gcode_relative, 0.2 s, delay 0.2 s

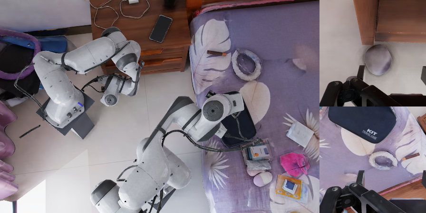R 349 -356 834, 47 1 -88, -1 100 0, 89. L 286 306 72, 41 39 -82, 71 -71 1, 89. Camera -189 -431 2303, 23 18 -96, 61 -79 0

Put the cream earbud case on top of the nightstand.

T2 G91 G1 X0.5 Y2.2 Z-2.8 A0.0 B0.0 C0.0 S88.8
